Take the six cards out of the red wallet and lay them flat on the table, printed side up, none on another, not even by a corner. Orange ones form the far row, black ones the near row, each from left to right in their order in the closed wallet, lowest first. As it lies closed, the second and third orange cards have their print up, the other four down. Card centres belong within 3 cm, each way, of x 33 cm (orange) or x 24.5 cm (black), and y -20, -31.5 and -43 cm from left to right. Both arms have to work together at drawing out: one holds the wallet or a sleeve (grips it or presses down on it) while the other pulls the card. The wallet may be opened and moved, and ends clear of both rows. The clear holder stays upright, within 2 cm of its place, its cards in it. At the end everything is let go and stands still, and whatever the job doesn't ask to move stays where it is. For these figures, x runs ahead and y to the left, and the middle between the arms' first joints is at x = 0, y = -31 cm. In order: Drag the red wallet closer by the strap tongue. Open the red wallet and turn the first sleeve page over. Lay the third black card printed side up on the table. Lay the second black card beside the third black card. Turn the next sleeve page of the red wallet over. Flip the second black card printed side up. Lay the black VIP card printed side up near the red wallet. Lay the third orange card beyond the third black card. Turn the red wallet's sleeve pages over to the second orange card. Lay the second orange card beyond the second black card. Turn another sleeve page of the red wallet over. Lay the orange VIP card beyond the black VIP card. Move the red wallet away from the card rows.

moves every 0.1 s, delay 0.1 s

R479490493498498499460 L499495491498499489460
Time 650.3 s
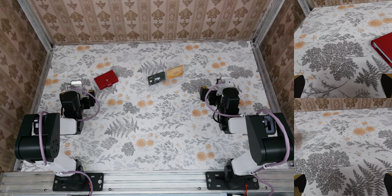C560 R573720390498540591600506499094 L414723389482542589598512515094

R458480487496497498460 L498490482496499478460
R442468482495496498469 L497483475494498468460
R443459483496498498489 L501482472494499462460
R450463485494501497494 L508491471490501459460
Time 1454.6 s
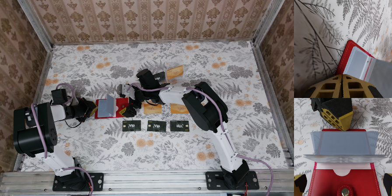C560 R463729375413550496496500600092 L434736376556566550552425541000

R500502500 L503506494499501495500
L503506494499501495500
L503507494499501495500
L503507493498501495500
L503507493498501495500
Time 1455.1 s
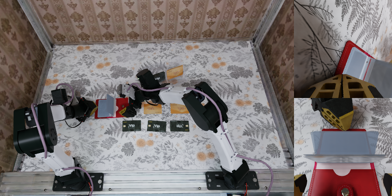C560 R463729375414550496496500600092 L434736376556565551552424540000

L503507493498501495500
L503507493498501495500
L503507493498501495500
R500502500499500500460 L503508493498501495500
R500501500499500500460 L503509493498501495500
R499501500500500500471 L503508494498500496500
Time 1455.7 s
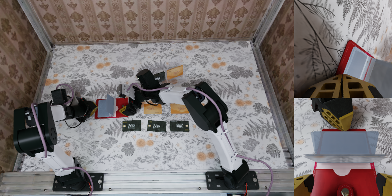C560 R463729375413550496496500600065 L434737376557565550551424541000

R499502500500500500492 L503506495
R495501500500500500495 L502506495
R492502500 L502506495
R487501500 L502506495
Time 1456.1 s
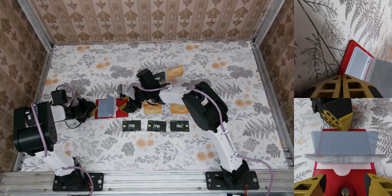C560 R463728375413550496496500600046 L434737375557564551550423541000

R483500500 L502506495
R481499502 L502506495
R479501500 L502506495
R479508499498501498500 L502506495
R479513499497502497500 L502506495
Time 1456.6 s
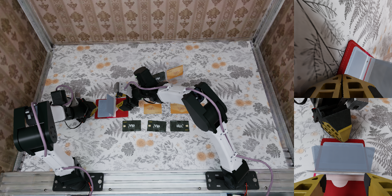C560 R459724376412548496494497600046 L434737376559563551548422540000

R485517501496503496500 L501506495
R486518501496504496500 L501506495
R486518502496504496500 L501506495
R485517502497504496500 L501506495
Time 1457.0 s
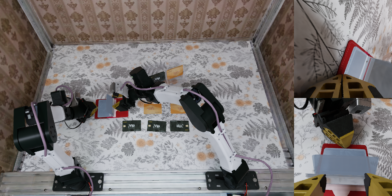C560 R455724375412548495493498600046 L434737376559562551548422540000

R485517502497503497500 L500506495
R485518501497503497500 L501506495
R485518502498503497500 L500506495
R487518502498504497500 L500506495
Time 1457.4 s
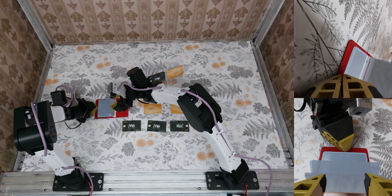C560 R452724375412548495493498600046 L434737376559562551548422540000

R490517501498504497500 L500506495
R492516502498503497500 L501506495
R493515503498503497500 L501506495
R493515503498503497500 L500506495
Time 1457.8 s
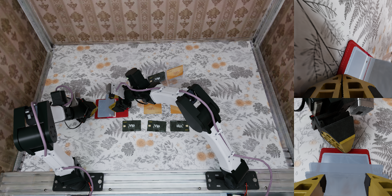C560 R451725375413548495493498600046 L434737376559562551548422540000

R493515503498503497500 L500506495
R493515503498503498500 L500506495
R494515503498503498500 L500506495
R493515503498503498500 L500506495
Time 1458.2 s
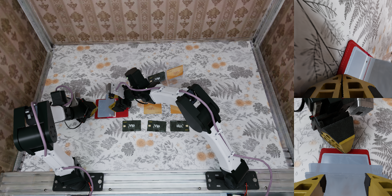C560 R451725375413549495493499600046 L434737376559562551548422540000

R494515503498503498500 L500506495
R493515503498503498500 L500505495
R493515502498503498500 L500505495
R494515502498503498500 L500505495
R494515502498503498500 L500505495
R491517502498503498500 L500505495
R488518501498503498500 L500505495
R485519500498503498500 L500505495
R483518500498503498500 L500505495
R486516501498503498500 L500505495
R488515502499503498500 L500506495
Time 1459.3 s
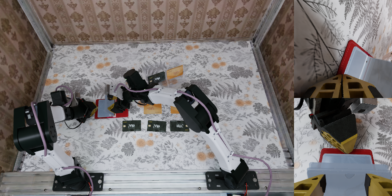C560 R449727374413549494493500600046 L434737376559562551548422540000

R489517503499503498500 L500505495
R489519503499503498500 L500505495
R489520502499503498500 L500505495
R490519502499503498500 L500505495
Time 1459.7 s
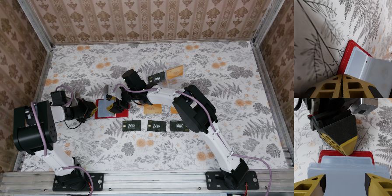C560 R448728374413549494493500600046 L434737376559562551548422540000

R491516502499503499500 L500505495
R491514503499503499500 L500505495
R491513503499504499500 L500505495
R491513503499503499500 L500505495
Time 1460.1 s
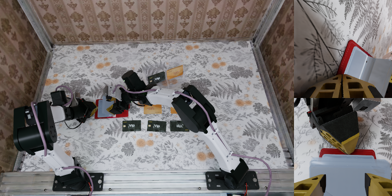C560 R448729374413550494493500600046 L434737376559562551548421540000

R491513503499503499500 L500505495
R491512503500503499500 L500505495
R491512503500503499500 L500505495
R491512503500503499500 L500505495
R491512503500503499500 L500505495
R491512503500503499500 L500505495
R493511502 L500505496
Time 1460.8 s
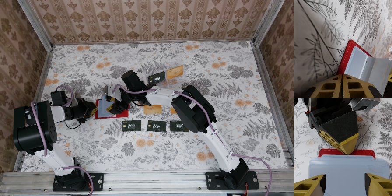C560 R447730374414550494494501600046 L434737376559562551548421540000

R496507502 L500505496
R498501504 L500505495
R498498505 L500505495
R498497504 L500505495
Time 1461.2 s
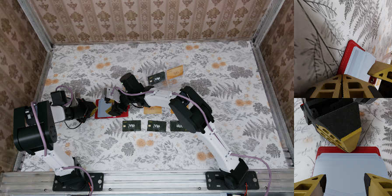C560 R446733373415552495495502600046 L434737376559562551548421540000

R498498504 L500505495
R498497504 L500505495
R498497504 L500505495
R498497504 L500505496
R498497504 L500505496
R498497504 L500505495
R498498504 L500505495
R499498503 L500505495
R500499502 L500505495
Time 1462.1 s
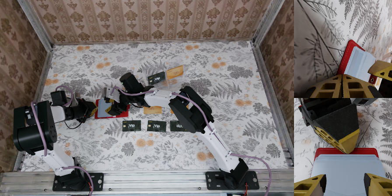C560 R446732374414551495495501600046 L434737376559562551548421540000

L500505495
L500505495
L500505495
L500505496
R500497501500500500540 L500505496
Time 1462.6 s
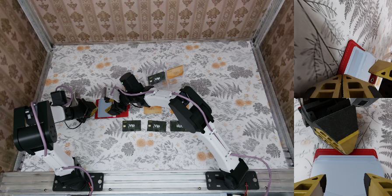C560 R446732374414551496495501600046 L434737376559562551548421540000

R500494500500500500540 L500505496
R501492500500500500530 L500505496
R501489500500500500509 L500505495
R509489501500500500505 L500505495
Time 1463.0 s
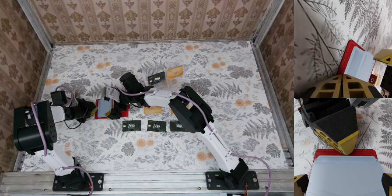C560 R446732374414551496495500600091 L434737376559562551548421540000

R515488501 L500505495
R522488500 L500505496
R528487500 L500505495
R524483500 L500505496
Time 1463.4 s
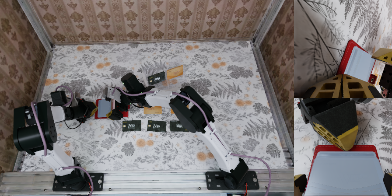C560 R448733374414551496496501600093 L434737376559562551548421540000

R523484499 L500505496
R519484496501497502500 L500505496
R517481494501497502500 L500505495
R513479495503496504500 L500505496
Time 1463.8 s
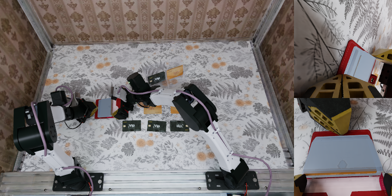C560 R454735376415553497499504600093 L434737376559562551548421540000

R509478496504496504500 L500505496
R508479496504496505500 L500505495
R507481496504496504500 L500505495
R509483496503496504500 L500505496
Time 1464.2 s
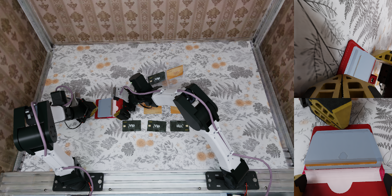C560 R456736376415553497499504600093 L434737376559562551548421540000

R508483496503496503500 L500505496
R508484496502497503500 L500505496
R507484495502497502500 L500505496
R507484495502497502500 L500505496
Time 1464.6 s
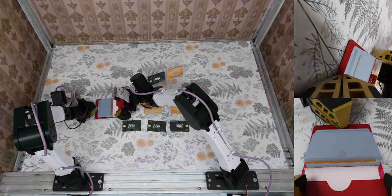C560 R456736376415552497498503600093 L434737376559562551548421540000

R507484495502497502500 L500505496
R507484495502497502500 L500505496
R507484495502497502500 L500505496
R507483495501497502500 L500505495
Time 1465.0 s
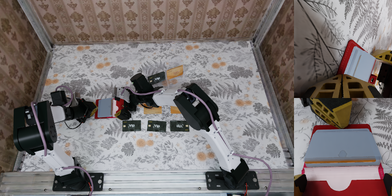C560 R456736376414552497498502600093 L434737376559562551548421540000

R507484495501497502500 L500505496
R505484496501497502500 L500505496
R503485496502497502500 L500505496
R503485495502497502500 L500505496
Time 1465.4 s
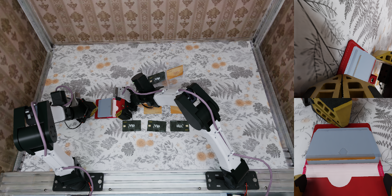C560 R457736376414552497498503600093 L434737376559562551548421540000

R503485495501498502500 L500505496
R503484496501498502500 L500505496
R502484496501498502500 L500505495
R502484497502498502500 L500505496
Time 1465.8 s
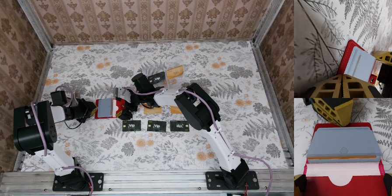C560 R458736376414552497497503600093 L434737376560562551548421540000

R502484496502498502500 L500505496
R502484496501498502500 L500505496
R502484497501498502500 L500505496
R500485497502498502500 L500505496
R498487496502497502500 L500505496
R496488496502497502500 L500505496
R494489496502497502500 L500505496
R493490497502497502500 L500505496
R493491498502497502500 L500505496
R494491499502497502500 L500505496
R494492499502497502500 L500505496
R495493498502497501500 L500505496
R495494497501497501500 L500505496
R496495497 L500505496
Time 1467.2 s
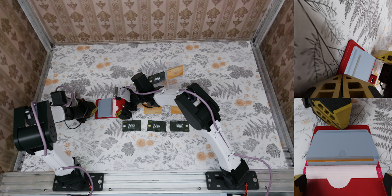C560 R457735376414551497497502600093 L434737376560562551547421540000

R496495497 L500505496
R496496497 L500505496
R496496496 L500505496
R496496496 L500505496
R497496496 L500505496
R497497496 L500505496
R497497496 L500505496
R497496496 L500505496
R497496496 L500505496
R497496496 L500505496
R497496496 L500505496
R497496496 L500505496
R497497496 L500505496
R498498496 L500505496
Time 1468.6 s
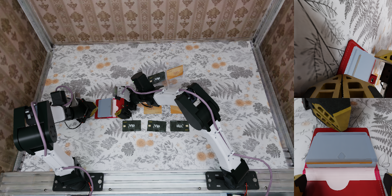C560 R457734376414550497497500600093 L434737375560562551547421540000

R499501496 L500505496
R500502496 L500505496
R500502496 L500505496
R500502496 L500505496
R500502496 L500505496
R500502496 L500505496
R500502496 L500505496
R500502496 L500505496
R500502497 L500505496
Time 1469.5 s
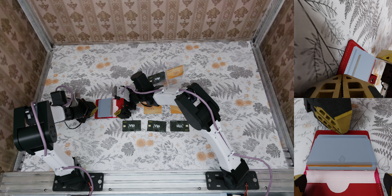C560 R456734376413550496495500600093 L434737375560562551547421540000

R500501498 L500505496
L500505496
L500505496
L500505496
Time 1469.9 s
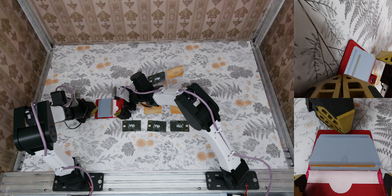C560 R456734375414550495495501600093 L434737375560562551547421540000

R498501499 L500505496
R497501499 L500505496
R495502498 L500505496
R495504497 L500505496
R495505498 L500505496
R496506500 L500505496
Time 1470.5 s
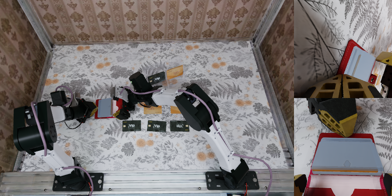C560 R454733374413550494494500600093 L434737375560562551547421540000

R495507502 L500505496
R496508502 L500505496
R496511502 L500505496
R497513501498502498500 L500505496
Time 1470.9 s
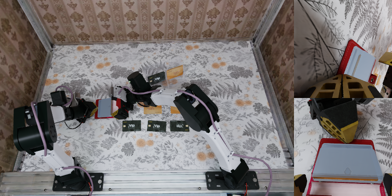C560 R453731374413549494493499600093 L434737375560562551547421540000

R498514501498502498500 L500505496
R500514501498502497500 L500505496
R501514502498503497500 L500505496
R501513503498503498500 L500505496
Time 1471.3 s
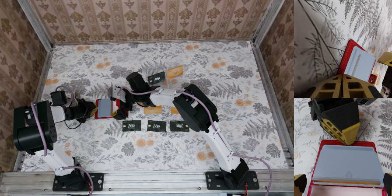C560 R452731374413549494492498600093 L434737375560562551547421540000

R502513503498503498500 L500505496
R502513503498503498500 L500505496
R502513503498503498500 L500505496
R501513503498503498500 L500505496
R502513503498503498500 L500505496
R502514503498503498500 L500505496
R502513502498503498500 L500505496
R501513502498503498500 L500505496
R502513503498503498500 L500505496
R502513503498503498500 L500505496
R501513503498503498500 L500505496
R502513503498503498500 L500505496
R502513503498503498500 L500505496
R502513502498503498500 L500505496
R502513503498503498500 L500505496
R502514504498504497500 L500505496
R502515505498505497500 L500505496
R502514505498505497500 L500505496
R502515505498505497500 L500505496
R502514505498504497500 L500505496
R502514504497504497500 L500505496
R502514504497504497500 L500505496
R502514504497504497500 L500505496
R502514504497504497500 L500505496
R502514504497504497500 L500505496
R502513504498504497500 L500505496
R502508503499503498500 L500505496
